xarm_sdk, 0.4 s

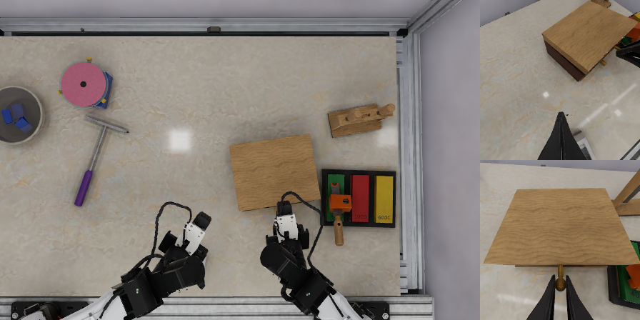R 268 -207 93, 71 12 -70, 16 -99 0, 15. L 240 -1 141, 55 -37 -75, -55 -83 0, 0. Camera 355 -94 1230, 5 -1 -100, 0 -100 1
right.set_servo_cartesian([268.1, -206.6, 92.7, -179.7, -45.9, 8.8])
right.set_gripper_position(131)
left.set_servo_cartesian([240.5, -1.2, 140.7, -179.9, -41.5, -33.7])
left.set_gripper_position(0)

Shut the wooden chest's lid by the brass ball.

right.set_servo_cartesian([268.2, -208.3, 76.1, -180.9, -45.0, 9.2])
right.set_gripper_position(0)
left.set_gripper_position(2)
